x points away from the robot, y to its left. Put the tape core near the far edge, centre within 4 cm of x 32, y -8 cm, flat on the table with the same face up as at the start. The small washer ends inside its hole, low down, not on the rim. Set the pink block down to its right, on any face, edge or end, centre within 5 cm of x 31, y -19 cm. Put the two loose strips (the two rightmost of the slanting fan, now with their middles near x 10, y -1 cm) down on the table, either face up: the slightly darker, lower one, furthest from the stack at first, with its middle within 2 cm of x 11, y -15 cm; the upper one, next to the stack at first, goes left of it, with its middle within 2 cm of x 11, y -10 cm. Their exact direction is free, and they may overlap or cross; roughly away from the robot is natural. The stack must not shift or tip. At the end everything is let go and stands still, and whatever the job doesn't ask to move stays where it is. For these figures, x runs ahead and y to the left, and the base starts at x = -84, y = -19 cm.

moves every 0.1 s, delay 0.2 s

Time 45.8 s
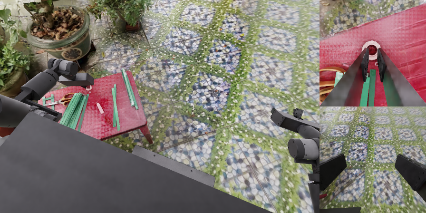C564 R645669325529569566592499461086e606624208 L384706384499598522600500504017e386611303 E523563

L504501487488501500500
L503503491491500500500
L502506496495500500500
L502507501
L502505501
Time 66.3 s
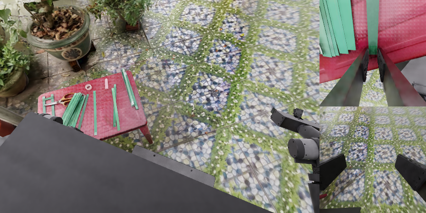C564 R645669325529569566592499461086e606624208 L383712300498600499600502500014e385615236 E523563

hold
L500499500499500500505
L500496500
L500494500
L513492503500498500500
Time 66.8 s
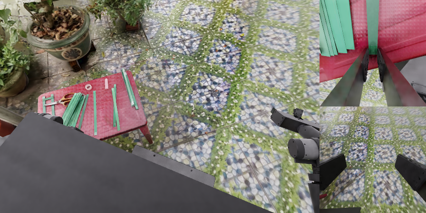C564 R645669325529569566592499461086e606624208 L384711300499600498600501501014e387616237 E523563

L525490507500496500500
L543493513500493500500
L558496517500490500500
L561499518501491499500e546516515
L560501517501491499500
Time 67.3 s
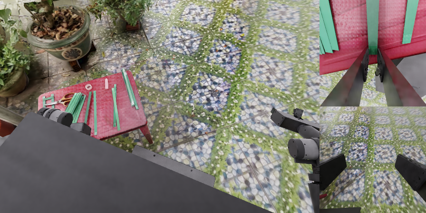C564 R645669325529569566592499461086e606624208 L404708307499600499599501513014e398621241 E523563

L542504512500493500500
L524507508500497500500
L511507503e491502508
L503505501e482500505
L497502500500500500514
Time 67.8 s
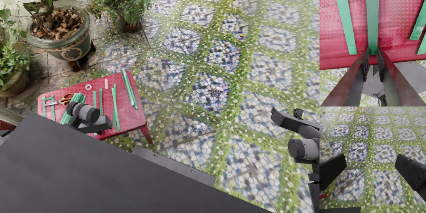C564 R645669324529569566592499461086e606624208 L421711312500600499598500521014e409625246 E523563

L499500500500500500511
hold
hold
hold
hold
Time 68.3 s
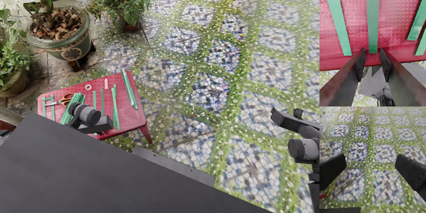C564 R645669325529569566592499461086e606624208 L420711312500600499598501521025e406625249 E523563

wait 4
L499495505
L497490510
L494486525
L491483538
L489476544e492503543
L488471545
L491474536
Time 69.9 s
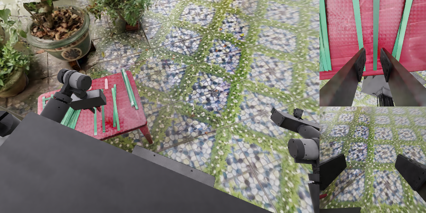C564 R645669325529569566592499461086e606624208 L412694338500600500598500522025e402626272 E523563

hold
hold
hold
hold
hold
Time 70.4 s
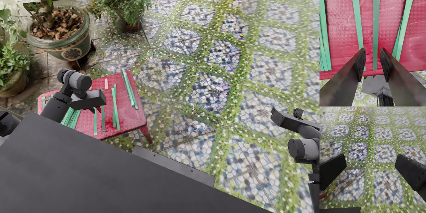C564 R645669325529569566592499461086e606624208 L412694338500600500598500522025e402626272 E523563

hold
hold
hold
hold
hold
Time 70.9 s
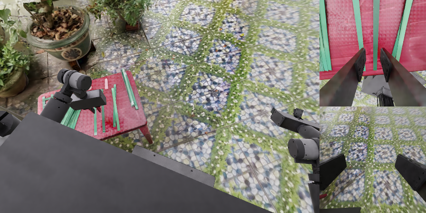C564 R645669325529569566592499461086e606624208 L412694338500600500598500522025e402626272 E523563

done
